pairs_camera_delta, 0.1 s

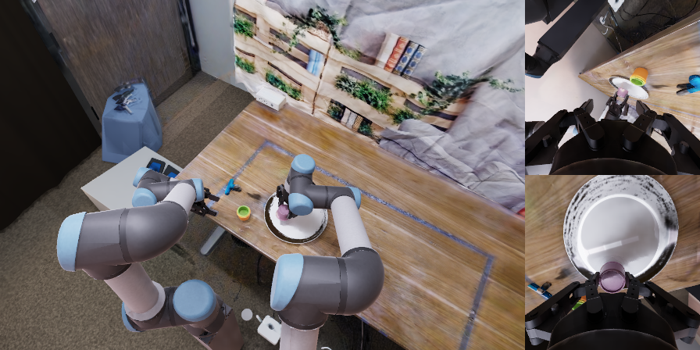R 90 137 1331, -16 60 78, 56 71 -43, 50. L -170 116 1254, 88 38 29, -7 -50 86, 85. Camera 1262, 0 -55 -83

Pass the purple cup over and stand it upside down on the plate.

R: position x=+50 y=-14 z=-2 rotation rx=+3.0 ry=+14.1 rz=+3.1 grip=-40 | L: rotation rx=-0.1 ry=+0.0 rz=+0.0 grip=-1
